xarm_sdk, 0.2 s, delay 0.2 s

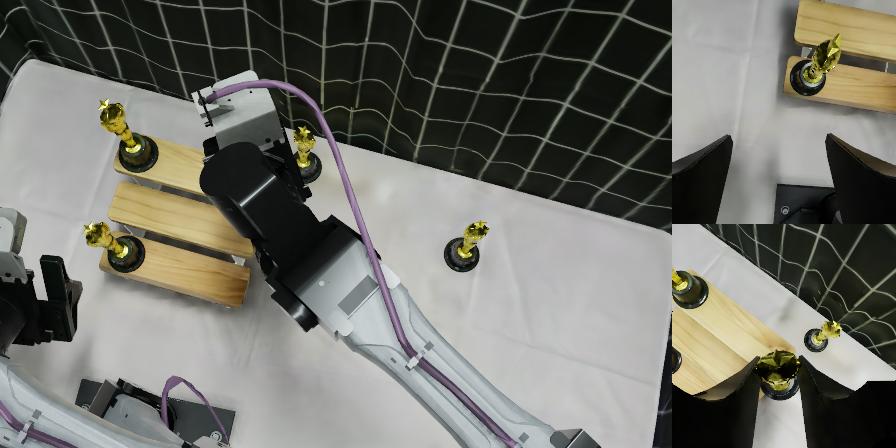R 301 141 271, 71 47 -53, 56 -83 2, 28. L 132 347 199, 74 4 -67, 10 -99 6, 70. Camera 55 -5 1057, 24 5 -97, 21 -98 0
right.set_servo_cartesian([301.4, 140.6, 270.5, 178.3, -58.1, 35.7])
right.set_gripper_position(270)
left.set_servo_cartesian([131.8, 347.2, 199.2, 175.1, -47.8, 9.4])
left.set_gripper_position(688)

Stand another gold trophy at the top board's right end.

right.set_servo_cartesian([312.6, 173.9, 248.5, 179.6, -58.9, 44.3])
right.set_gripper_position(0)
left.set_servo_cartesian([128.7, 352.0, 208.9, 178.2, -48.0, 7.4])
left.set_gripper_position(686)
